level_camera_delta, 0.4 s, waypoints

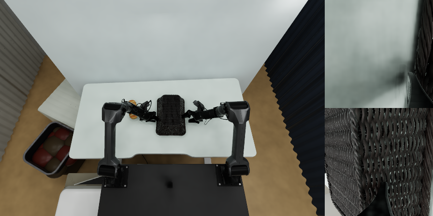R 147 1093 508, -75 65 9, 65 76 -6, 74. L -63 1119 514, 70 71 -2, 71 -70 0, 23. Camera 1144, -1 88 47, 100 1 0

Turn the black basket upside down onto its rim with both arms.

R481493495502500519521 L510500494498503497499
